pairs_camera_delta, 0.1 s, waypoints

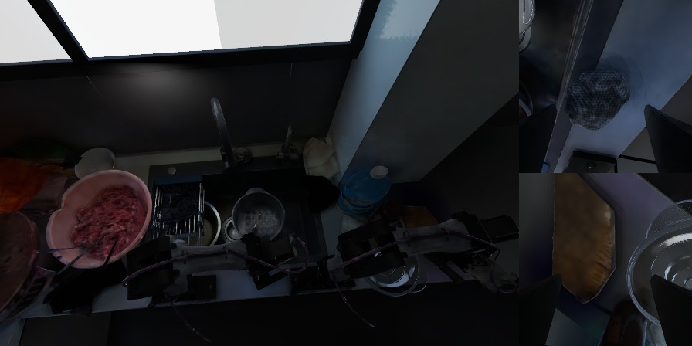R 550 229 801, 45 53 72, -76 66 -1, 87. L -9 316 894, 16 41 90, 42 79 -44, 86. Camera 977, -2 -47 -88

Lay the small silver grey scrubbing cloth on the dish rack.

R: position x=+0 y=+0 z=+0 rotation rx=+0.3 ry=+0.6 rz=-0.6 grip=+1 | L: position x=-6 y=+8 z=+17 rotation rx=+0.4 ry=-1.5 rz=+0.2 grip=+1
